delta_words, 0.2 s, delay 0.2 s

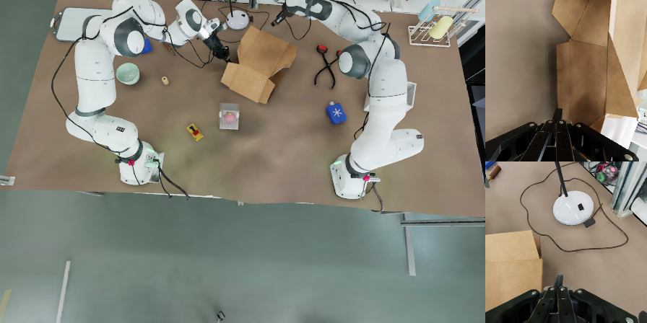R 174 1078 1053, -48 86 14, 50 14 85, 0. L -68 1150 867, 60 72 -35, 63 -69 -34, 0. Camera 1201, 1 97 26, 100 -1 0

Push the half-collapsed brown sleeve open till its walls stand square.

R left 16 down 29 away 8 tipaway 2 ccw 1 tipleft 1 L right 6 up 2 away 6 tipright 1 close 1
